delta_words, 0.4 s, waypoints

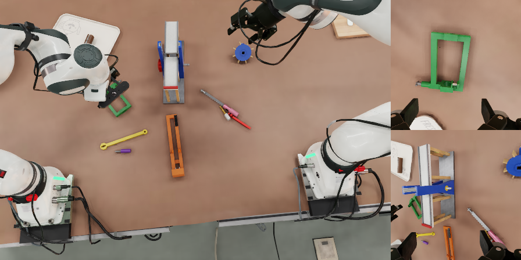R 136 795 606, -57 82 -1, 82 57 2, 89. L -362 976 514, -21 95 21, -70 1 -72, 89. Camera 1088, -1 94 33, 100 1 0

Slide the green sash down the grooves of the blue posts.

R right 0 tipaway 0 L right 15 down 14 away 3 cw 5
